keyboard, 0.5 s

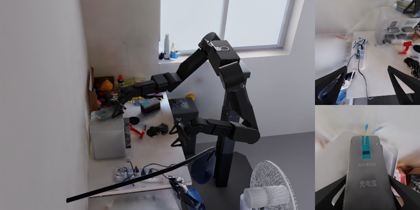R -291 1104 1522, -64 65 -40, -53 -1 85, 70. L 81 1108 1285, -82 56 -5, -7 -1 100, 99. Camera 1337, 0 56 83, 100 0 0

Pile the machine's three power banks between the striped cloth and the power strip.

R> d2 f2 s1 l1 x41 L> x1
